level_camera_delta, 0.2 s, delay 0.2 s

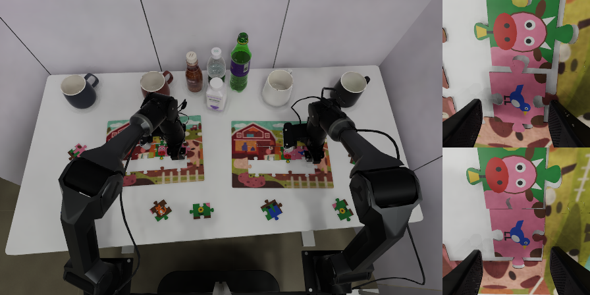R 278 822 337, 11 99 -6, 2 6 100, 55. L -123 832 346, 10 99 -11, -5 12 99, 55. Camera 848, 1 92 39, 100 -1 0

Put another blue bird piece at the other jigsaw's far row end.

R500499501500500500499 L500497502502500499501
